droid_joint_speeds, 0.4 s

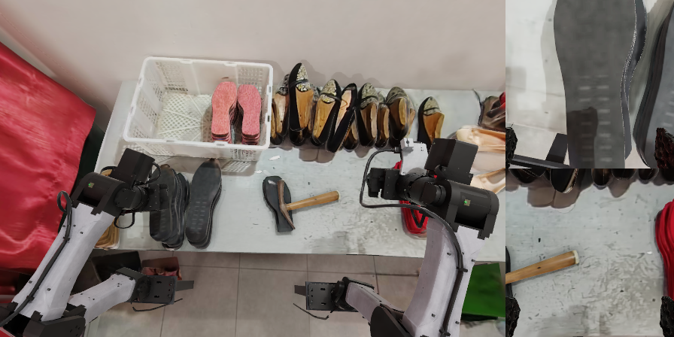R joints -13 77 99 -83 -6 -12, 279 -357 301, 48 -1 -88, -1 -100 0, 94. L joints -16 74 74 -80 -7 -27, 230 266 187, 20 8 -98, 18 -98 -4, 90. Camera 39 -24 916, 38 0 -92, 4 -100 1

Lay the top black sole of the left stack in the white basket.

[0.00, 0.00, 0.00, 0.00, 0.00, 0.00, 0.00, -0.06, -0.02, -0.19, 0.14, -0.01, -0.10, 0.05]
